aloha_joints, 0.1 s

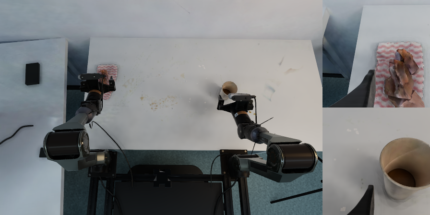R joints 3 83 -9 2 -34 -4, 292 -278 78, 81 3 -58, 4 -100 0, 99. L joints 4 86 -24 1 -21 -3, 349 325 109, 82 8 -57, 8 -100 -1, 91. Camera -40 44 964, 30 0 -96, 3 -100 1
[0.077, 1.499, -0.425, 0.010, -0.369, -0.050, 0.91, 0.055, 1.444, -0.151, 0.038, -0.598, -0.075, 0.99]

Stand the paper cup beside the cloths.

[0.100, 1.210, -0.520, -0.042, 0.131, -0.006, 0.92, 0.059, 1.671, -0.220, 0.014, -0.766, -0.054, 0.93]
